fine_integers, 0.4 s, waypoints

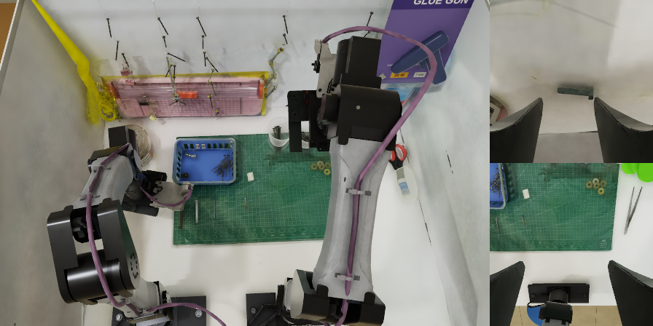R 275 -190 307, 45 0 -89, 0 -100 -1, 87. L 280 221 23, 2 -5 -100, -98 22 -3, 53. Camera -26 -32 920, 40 -3 -92, -5 -100 1
27477,-19040,30745,-30515,61,-7277,8700,27994,22098,2281,19550,-24434,776,5311

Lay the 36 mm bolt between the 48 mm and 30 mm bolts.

27488,-19036,30758,-30510,46,-7291,8700,26833,21919,1013,19398,-23982,382,5358
